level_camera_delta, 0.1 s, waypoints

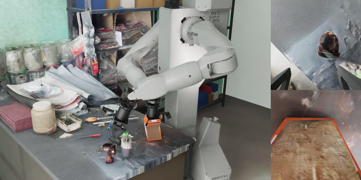R 94 831 1613, -2 100 -3, 13 -3 -99, 11. L -95 703 1334, -36 93 4, 5 -2 100, 71. Camera 885, 0 34 94, 100 0 0

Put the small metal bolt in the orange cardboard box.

R504450512504501498499 L500500500499500500501
